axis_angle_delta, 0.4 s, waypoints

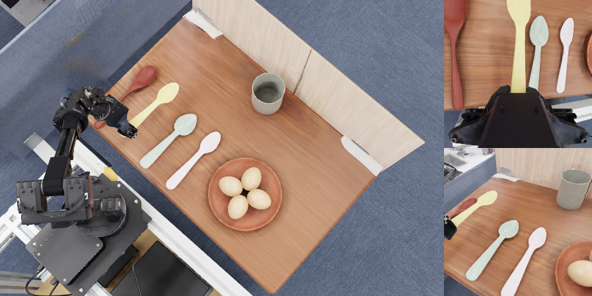R 155 80 75, 18 -33 -93, 1 -94 34, 19. Camera 51 -298 1210, 17 18 -97, 67 -74 -2

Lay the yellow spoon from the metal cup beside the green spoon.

position: -0.9 0.7 -2.4; rotation: 0.55 -0.79 -0.26 1.6; gripper: 0.0
